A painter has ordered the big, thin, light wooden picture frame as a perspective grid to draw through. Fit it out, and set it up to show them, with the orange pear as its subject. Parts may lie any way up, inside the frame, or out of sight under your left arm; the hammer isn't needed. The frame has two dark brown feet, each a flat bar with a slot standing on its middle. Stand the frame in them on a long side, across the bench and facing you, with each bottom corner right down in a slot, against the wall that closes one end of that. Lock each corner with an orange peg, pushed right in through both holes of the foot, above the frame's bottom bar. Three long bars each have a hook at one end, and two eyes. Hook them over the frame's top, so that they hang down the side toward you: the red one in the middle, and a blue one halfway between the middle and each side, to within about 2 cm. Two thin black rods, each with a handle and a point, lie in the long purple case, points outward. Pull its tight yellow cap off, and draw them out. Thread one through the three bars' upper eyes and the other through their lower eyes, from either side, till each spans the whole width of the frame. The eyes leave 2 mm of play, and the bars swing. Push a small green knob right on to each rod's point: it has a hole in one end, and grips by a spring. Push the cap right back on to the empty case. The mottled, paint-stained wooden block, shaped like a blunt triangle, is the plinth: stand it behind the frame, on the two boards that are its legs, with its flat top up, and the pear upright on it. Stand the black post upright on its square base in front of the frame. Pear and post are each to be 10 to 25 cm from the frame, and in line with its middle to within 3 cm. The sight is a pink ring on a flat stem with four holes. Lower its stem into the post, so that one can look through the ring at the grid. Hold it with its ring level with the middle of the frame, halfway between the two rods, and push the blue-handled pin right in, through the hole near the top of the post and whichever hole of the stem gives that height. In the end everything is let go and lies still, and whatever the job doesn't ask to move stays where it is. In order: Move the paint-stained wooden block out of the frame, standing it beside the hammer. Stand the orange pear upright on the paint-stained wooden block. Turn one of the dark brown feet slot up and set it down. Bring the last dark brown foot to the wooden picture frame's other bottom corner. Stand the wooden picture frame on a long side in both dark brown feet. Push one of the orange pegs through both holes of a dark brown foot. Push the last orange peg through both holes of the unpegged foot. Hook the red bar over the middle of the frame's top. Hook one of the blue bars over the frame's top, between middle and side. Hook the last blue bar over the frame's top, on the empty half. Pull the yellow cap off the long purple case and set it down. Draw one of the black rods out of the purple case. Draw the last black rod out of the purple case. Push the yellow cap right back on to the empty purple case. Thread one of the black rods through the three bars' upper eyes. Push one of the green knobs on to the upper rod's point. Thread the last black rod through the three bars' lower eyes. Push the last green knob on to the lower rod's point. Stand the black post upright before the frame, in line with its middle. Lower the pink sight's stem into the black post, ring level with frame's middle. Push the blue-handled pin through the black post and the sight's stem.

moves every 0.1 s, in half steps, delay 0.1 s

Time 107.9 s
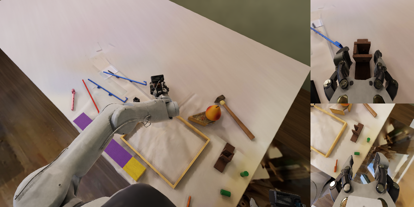C560 R590668255514571569598500481062e577637135 L501711413478534591597500523062e465639319

L500498500500500500460
L500498500500500500460
L501498502500500500460
L501498502500500500460
L500482500
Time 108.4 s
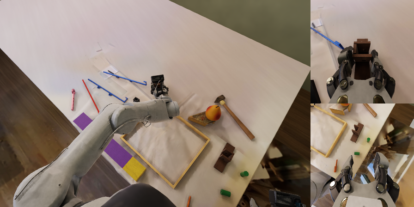C560 R590668255514571569598500481062e577637135 L501711412478535591597500523048e465637319

L500466500
L508436503504506498490
L518418500506512499490
L551442494514532502490e498442501
L577478487522550502490e506474495
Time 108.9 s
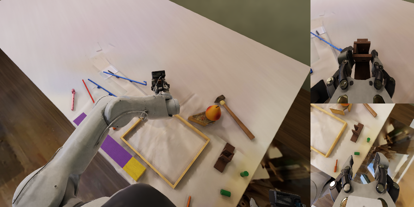C560 R590668255514571569598500481062e577637135 L506698412489529595599498512048e462627321

L571500472520560508490
L556498469517560507490
L515478460511558508490
L486460451506560511490
L435450453497548511490
